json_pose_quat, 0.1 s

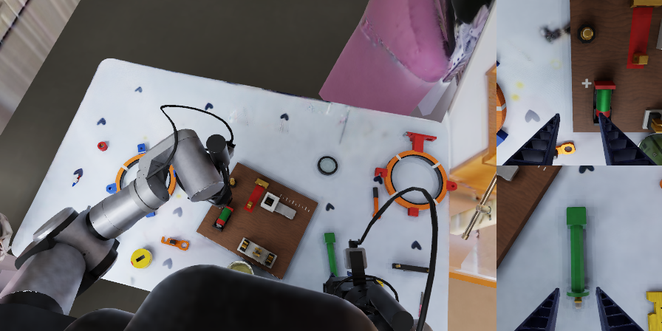R 234 -226 76, 46 13 -88, 28 -96 0, 39. L 344 130 104, 11 -3 -99, -25 -97 0, 43. Camera 140 -12 915, 36 8 -93, 23 -97 0
{"right": {"position": [0.234, -0.226, 0.076], "rotation": [0.035, -0.960, -0.135, -0.244], "gripper": 0.039}, "left": {"position": [0.344, 0.130, 0.104], "rotation": [0.007, 0.991, -0.126, 0.055], "gripper": 0.043}}

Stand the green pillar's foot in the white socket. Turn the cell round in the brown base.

{"right": {"position": [0.226, -0.226, 0.069], "rotation": [0.034, -0.961, -0.139, -0.235], "gripper": 0.038}, "left": {"position": [0.337, 0.120, 0.096], "rotation": [0.001, 0.991, -0.130, 0.033], "gripper": 0.042}}
